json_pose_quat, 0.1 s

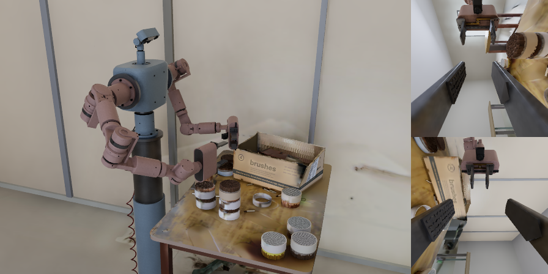R 472 -132 292, 32 95 1, 0 -1 100, 81. L 483 -7 292, 31 -95 -3, 0 3 -100, 40. Camera 941 -1679 953, -32 88 -34, 94 34 0
{"right": {"position": [0.472, -0.132, 0.292], "rotation": [0.113, 0.113, 0.695, 0.701], "gripper": 0.081}, "left": {"position": [0.483, -0.007, 0.292], "rotation": [0.114, -0.108, 0.708, -0.689], "gripper": 0.040}}

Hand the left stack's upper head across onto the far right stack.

{"right": {"gripper": 0.082}, "left": {"position": [0.457, 0.028, 0.275], "rotation": [0.096, -0.075, 0.758, -0.640], "gripper": 0.068}}
